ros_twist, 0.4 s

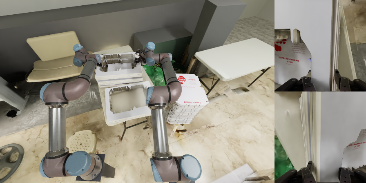R 934 0 144, 28 37 -88, -12 93 35, 53. L 879 419 135, 20 -33 -92, -12 93 -35, 52. Camera -74 -39 958, 62 4 -79, 3 -100 -2

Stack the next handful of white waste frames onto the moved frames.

right_twist: {linear: {x: -0.001, y: 0.000, z: -0.001}, angular: {x: 0.00, y: 0.00, z: 0.00}}
right_gripper: {position: 0.013}
left_twist: {linear: {x: 0.001, y: 0.000, z: -0.001}, angular: {x: 0.00, y: 0.00, z: 0.00}}
left_gripper: {position: 0.012}
